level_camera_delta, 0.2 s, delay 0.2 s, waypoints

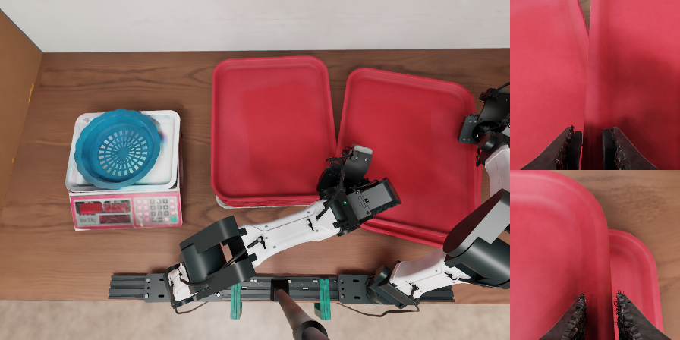R 553 766 380, 25 70 67, 97 -15 -22, 15. L 188 750 260, 8 58 81, 96 18 -22, 13. Camera 916, -2 95 31, 100 2 0

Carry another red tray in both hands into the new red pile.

R541474494506499496485 L541486497507491499487
